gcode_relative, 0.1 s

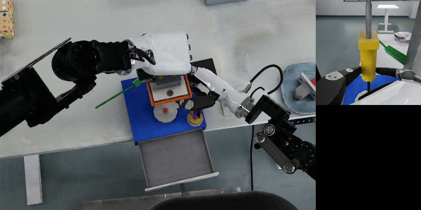R 421 -16 173, -15 98 -14, 99 15 -2, 21, tips -15 123 191, -16 172 200, -26 128 150, -48 134 144, -69 139 137. L 416 0 307, -20 -5 -98, 18 -98 1, 51, tips 57 120 194, 59 192 202, 60 135 146, 80 139 136, 101 145 128. Camera 95 35 1181, 29 -1 -96, -5 -100 0

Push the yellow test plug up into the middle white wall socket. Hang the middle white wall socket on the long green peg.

T1 G91 G1 X-0.7 Y2.1 Z0.7 A0.0 B0.0 C0.0 S2.4
T2 G91 G1 X0.0 Y0.0 Z0.0 A0.0 B0.0 C0.0 S33.8
